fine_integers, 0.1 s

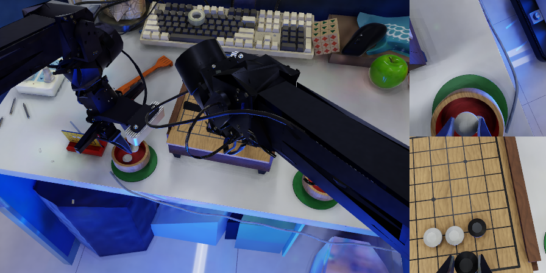R 442 -41 135, 57 -11 -81, -21 -98 -2, 18. L 412 155 73, -17 -37 -91, -91 42 0, 18. Camera 75 -28 605, 57 8 -82, 13 -99 0
44182,-4137,13513,29301,-3260,9481,1757,41224,15500,7279,14990,-23349,3202,1767

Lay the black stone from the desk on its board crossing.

45176,-5309,12973,28918,-4015,9141,0,41221,15495,7279,14992,-23344,3207,0
